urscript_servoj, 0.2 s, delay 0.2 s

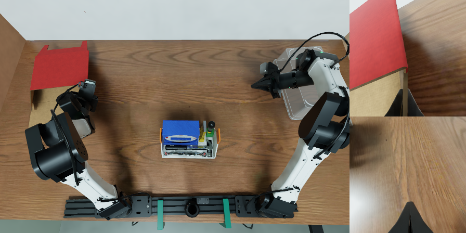R joints -17 132 109 -78 -54 -101, 435 -246 122, 15 80 -58, 98 -19 -1, 0. L joints 26 115 47 42 12 38, 452 445 66, 88 21 -43, -2 -88 -48, 3. Camera 32 53 820, 37 2 -93, 0 -100 -2
servoj([-0.2914, 2.3076, 1.9022, -1.3532, -0.9347, -1.7711]) # right
rq_move(255) # right
servoj([0.4582, 2.0135, 0.8122, 0.7378, 0.2179, 0.6682]) # left
rq_move(247) # left

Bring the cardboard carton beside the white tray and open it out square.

servoj([0.6401, 2.0605, 0.9792, 0.4352, 0.5779, 0.2925]) # left
rq_move(255) # left
